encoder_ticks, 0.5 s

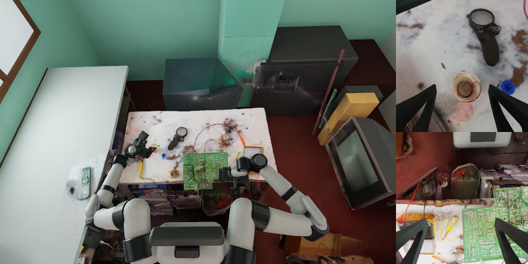R joints -3 73 -5 -141 -24 -50 -91, 313 -180 160, 2 1 -100, 2 100 1, 89. L joints -14 48 -17 -91 28 24 -33, 559 264 76, 60 -48 -65, -62 -78 0, 69. Camera -83 -45 1239, 53 2 -85, 0 -100 -3
2012,2882,1988,439,1774,1477,1012,89,1888,2593,1852,1008,2364,2317,1674,69

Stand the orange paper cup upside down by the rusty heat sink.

2012,2882,1988,439,1774,1477,1012,89,1894,2540,1847,1071,2313,2272,1670,70
